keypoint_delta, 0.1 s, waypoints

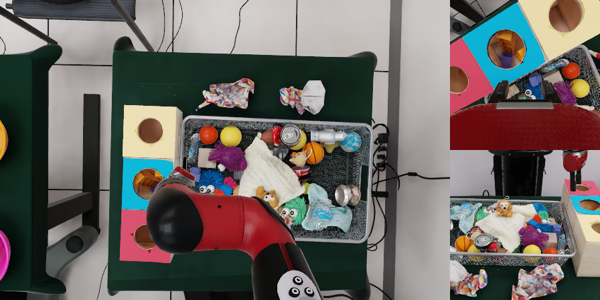R -109 800 -91, -17 98 7, 52 3 85, 45. Camera 1031, 1 100 -1, 100 -1 0

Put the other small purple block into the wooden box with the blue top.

R508510501494499493494501503
